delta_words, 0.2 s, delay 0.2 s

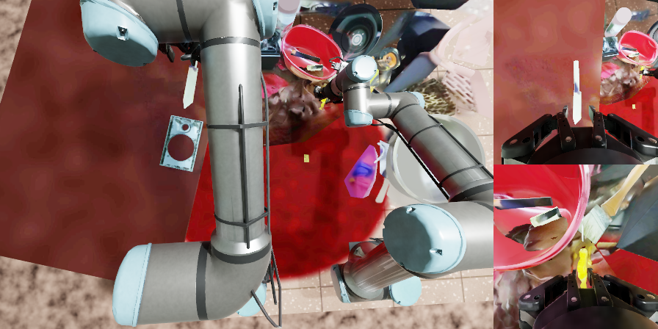R 342 874 333, 2 100 8, 95 0 -32, 27. L -153 505 298, -1 100 -1, 99 1 -16, 50. Camera 896, 1 100 6, 100 -1 0

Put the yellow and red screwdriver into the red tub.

R right 3 up 35 near 30 tipaway 0 close 27
